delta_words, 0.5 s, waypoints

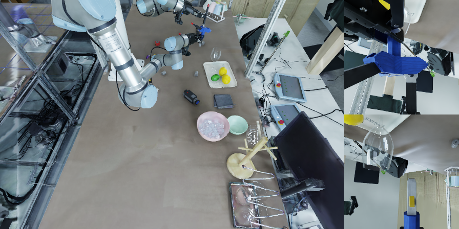R 205 697 1164, 72 23 66, -68 4 73, 20. L 209 583 1212, 89 44 15, -23 15 96, 13. Camera 1009, 0 82 58, 100 0 0

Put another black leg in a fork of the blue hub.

R right 0 close 20 L left 1 down 9 tipaway 0 close 13
